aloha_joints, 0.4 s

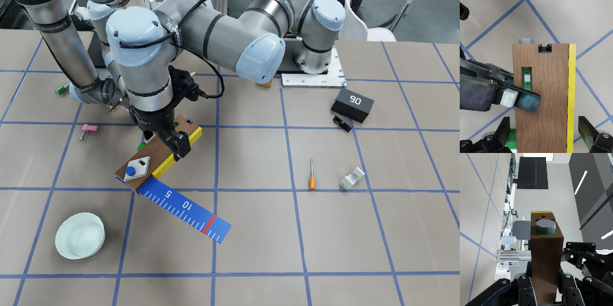R joints 85 -50 140 -272 -52 -91, 507 -120 224, 84 54 1, -3 2 100, 31. L joints -122 -123 -64 -82 90 186, 545 -125 234, 1 -3 -100, 60 80 -1, 88. Camera 891 -2 803, -51 5 -86, 1 100 5
[-2.128, -2.145, -1.120, -1.426, 1.572, 3.242, 1.00, 1.479, -0.878, 2.440, -4.745, -0.901, -1.582, 0.36]

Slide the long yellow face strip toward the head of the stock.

[-2.128, -2.150, -1.125, -1.421, 1.571, 3.243, 1.00, 1.479, -0.878, 2.440, -4.745, -0.901, -1.582, 0.00]
